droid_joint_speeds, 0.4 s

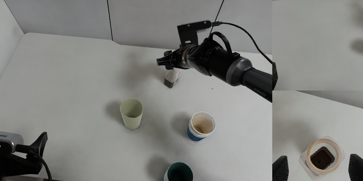R joints 35 112 -82 -28 30 37, 448 -51 170, 60 16 -79, 28 -96 2, 62. L joints -2 0 -27 1 62 -2, 113 299 276, 85 0 -53, -2 -100 -3, 100. Camera -9 36 717, 50 5 -86, 11 -99 0

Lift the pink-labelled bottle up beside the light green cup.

[-0.02, 0.08, -0.03, -0.02, -0.05, 0.01, 0.39, 0.00, 0.00, 0.00, 0.00, 0.00, 0.00, 0.00]
